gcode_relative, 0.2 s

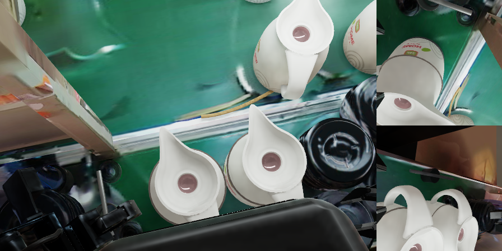R 106 -281 228, -1 79 -61, 99 8 9, 43. L 178 121 241, 21 -51 -83, 31 -77 55, 69. Camera 149 9 938, 24 -5 -97, -20 -98 0

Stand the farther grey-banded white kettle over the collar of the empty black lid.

T1 G91 G1 X0.2 Y1.5 Z-0.6 A0.1 B0.0 C0.2 S44.2
T2 G91 G1 X0.0 Y0.0 Z0.0 A0.0 B0.0 C0.0 S70.3
